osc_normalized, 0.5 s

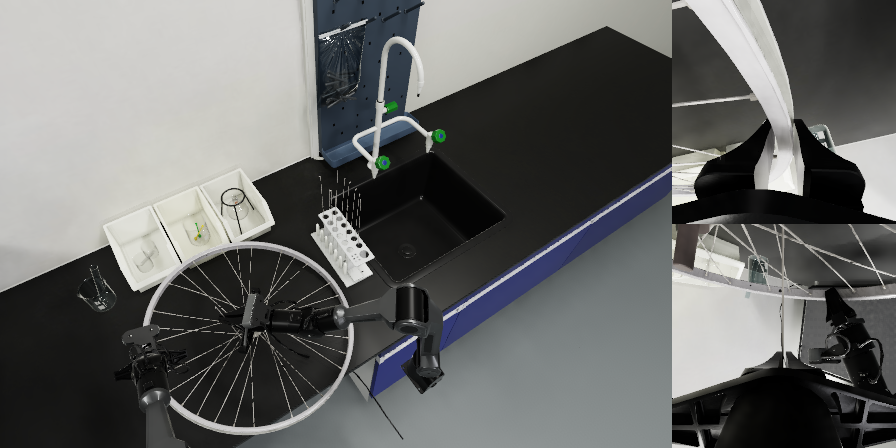R 330 96 220, 65 76 -11, -76 64 -9, 3. L 377 304 133, 61 7 -79, 13 97 19, 14. Camera -236 142 1235, 51 -34 -79, -56 -83 0

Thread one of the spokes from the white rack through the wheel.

[0.012, 0.018, -0.059, -0.051, 0.020, -0.005, 1.00, 0.000, 0.000, 0.000, 0.000, 0.000, 0.000, 0.79]
